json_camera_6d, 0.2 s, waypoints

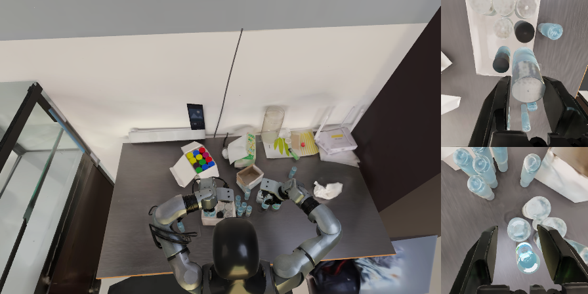R 200 215 1027, -42 39 82, 34 -77 54, 40. L -38 234 953, 4 60 80, 6 80 -60, 30. Camera 1092, 0 -57 -82
{"right": {"position": [0.200, 0.215, 1.027], "rotation": [-0.840, -0.509, -0.189, 0.345, -0.768, 0.539], "gripper": 0.040}, "left": {"position": [-0.038, 0.234, 0.953], "rotation": [0.998, -0.069, 0.004, 0.058, 0.797, -0.602], "gripper": 0.030}}

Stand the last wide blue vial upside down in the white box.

{"right": {"position": [0.204, 0.214, 1.031], "rotation": [-0.850, -0.504, -0.153, 0.359, -0.767, 0.532], "gripper": 0.039}, "left": {"position": [-0.041, 0.229, 0.954], "rotation": [0.998, -0.058, 0.040, 0.071, 0.809, -0.583], "gripper": 0.018}}
